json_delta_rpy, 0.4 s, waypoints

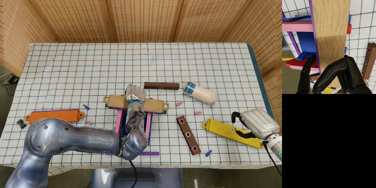R 330 -394 202, -9 49 -87, 98 20 1, 29, tips -22 99 109, -40 124 135, -40 85 90, -52 87 72, -66 87 59. L 438 -1 144, -17 -15 -97, 98 -13 -15, 70, tips 20 86 124, 38 143 139, 33 85 81, 45 87 64, 61 89 53. Camera 204 -32 850, 37 1 -93, 1 -100 -1

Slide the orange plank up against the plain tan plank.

{"right": {"position": {"x": -0.3, "y": -0.3, "z": 0.0}, "rotation": {"roll": -0.3, "pitch": -0.1, "yaw": -0.2}, "grip": 0.33, "thumb": {"thumb_x": 0.5, "thumb_y": 0.6, "thumb_z": -1.2}, "index": {"index_x": 0.0, "index_y": -1.4, "index_z": -0.4}}, "left": {"position": {"x": 0.6, "y": -1.7, "z": 12.7}, "rotation": {"roll": -0.3, "pitch": -0.1, "yaw": -0.1}, "grip": 0.74}}
